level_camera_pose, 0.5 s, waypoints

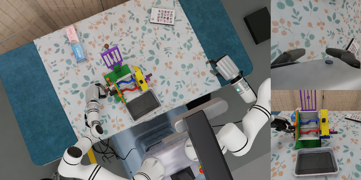R 382 1185 248, -56 81 16, -51 -49 70, 40, tips -11 66 131, -10 129 138, -17 87 81, -34 86 77, -53 91 74. L -160 1312 137, 66 74 16, -49 26 83, 14, tips -5 76 132, -3 116 139, 7 85 85, 25 87 81, 44 93 78. Camera 1385, 0 99 11, 100 0 0
R596796312444581516449451570040t500500500i500500500m500500500r500500500l500500500 L460828284566574516451526583014t500500500i500500500m500500500r500500500l500500500

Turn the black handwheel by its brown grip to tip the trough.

R596796312444581516449451570045 L460828284566574516451526583000i500499500
